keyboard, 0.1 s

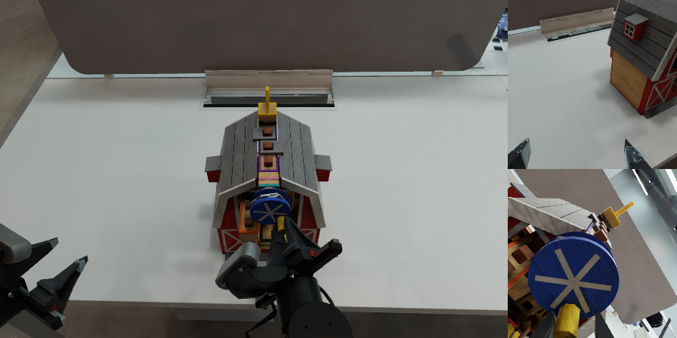R 27 469 279, -15 2 99, 56 -82 10, 25. L -292 484 251, 47 30 83, 87 0 -49, 60. Camera 701, -3 77 64, 100 3 0

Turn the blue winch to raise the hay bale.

R> r1 l2 x1
